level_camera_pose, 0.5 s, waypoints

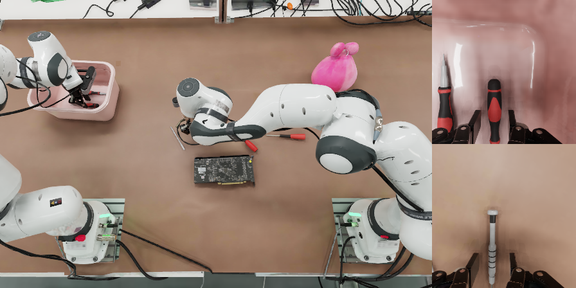R -83 1030 407, 1 100 -2, 93 0 38, 39. L -587 1015 540, -1 99 -17, -8 -17 -98, 34. Camera 1051, -1 95 32, 100 1 0
R479757352501600498593500538039 L353754385499599483492483402034

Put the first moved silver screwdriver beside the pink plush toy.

R478760354500600500593500537035 L353734385499599483493483402034
